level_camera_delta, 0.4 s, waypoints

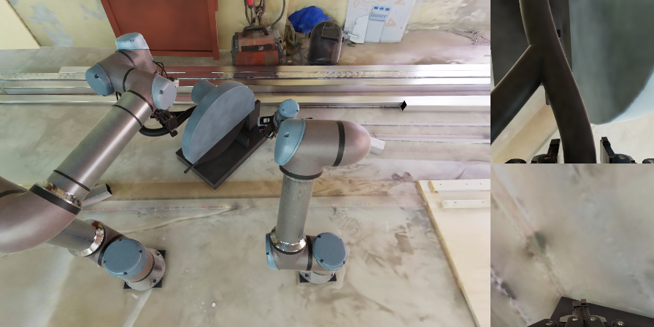R 148 1040 820, -10 93 34, -56 23 -79, 0. L -260 728 579, 15 96 -24, 69 -27 -67, 40. Camera 1084, 1 85 52, 100 -1 0

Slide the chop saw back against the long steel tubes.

R494499514500501502500 L511499490499494498499
